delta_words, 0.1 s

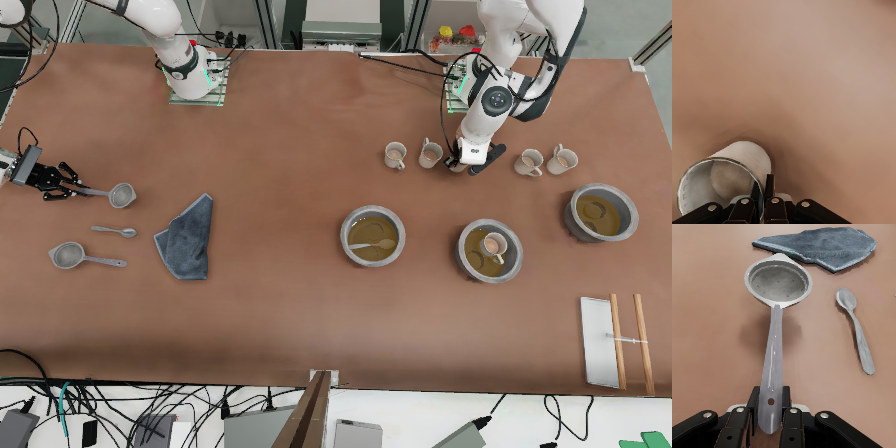R -818 1005 458, 76 64 -14, -17 -1 -99, 22. L 393 984 552, 8 99 8, -78 11 -62, 6. Camera 1037, 0 95 32, 100 0 0

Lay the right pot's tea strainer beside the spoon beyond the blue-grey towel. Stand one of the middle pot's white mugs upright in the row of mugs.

R left 3 down 9 near 3 tipnear 1 ccw 2 close 21 L down 2 away 4 tipaway 0 close 6
